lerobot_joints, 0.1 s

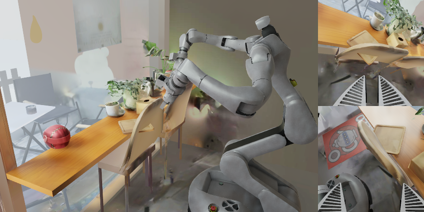R joints 25 -65 -65 -99 41 -66 69, 530 -185 239, 6 54 -84, 83 -49 -26, 119. L joints 66 67 -33 -118 -136 69 35, 460 232 240, 49 -52 -70, -22 -85 48, 24. Base. Camera -4 1503 728, 34 -88 -34, -93 -36 0
{"right_j1.pos": 25.4, "right_j2.pos": -64.8, "right_j3.pos": -64.8, "right_j4.pos": -98.7, "right_j5.pos": 40.7, "right_j6.pos": -65.9, "right_j7.pos": 68.9, "right_grip.pos": 99, "left_j1.pos": 66.5, "left_j2.pos": 67.3, "left_j3.pos": -32.6, "left_j4.pos": -118.2, "left_j5.pos": -136.1, "left_j6.pos": 68.6, "left_j7.pos": 34.9, "left_grip.pos": 20, "forward.pos": 0.0, "left.pos": 0.0, "turn_left.pos": 0.0}

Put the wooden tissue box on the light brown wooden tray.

{"right_j1.pos": 25.4, "right_j2.pos": -64.8, "right_j3.pos": -64.8, "right_j4.pos": -98.7, "right_j5.pos": 40.7, "right_j6.pos": -66.0, "right_j7.pos": 68.9, "right_grip.pos": 99, "left_j1.pos": 66.5, "left_j2.pos": 67.3, "left_j3.pos": -32.6, "left_j4.pos": -118.2, "left_j5.pos": -136.1, "left_j6.pos": 68.6, "left_j7.pos": 34.9, "left_grip.pos": 20, "forward.pos": 9.2, "left.pos": -3.3, "turn_left.pos": 0.1}
